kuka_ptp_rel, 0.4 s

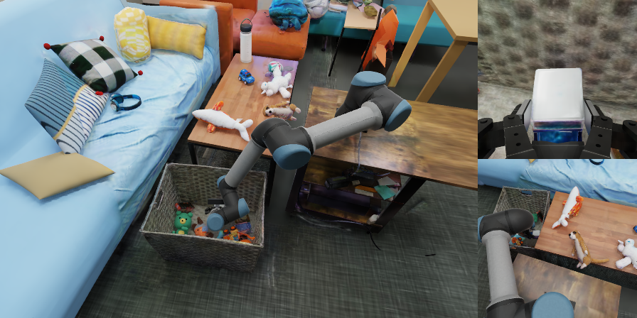R joints -143 9 52 -134 -129 116, 542 374 -337, 20 -64 -74, -96 -29 -1, 52. Camera 246 1010 880, 18 -63 -76, -96 -28 0

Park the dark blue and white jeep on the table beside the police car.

PTP_REL {A1 0.25, A2 -9.91, A3 10.44, A4 -2.31, A5 -0.83, A6 -2.98}
GRIP(11.7)
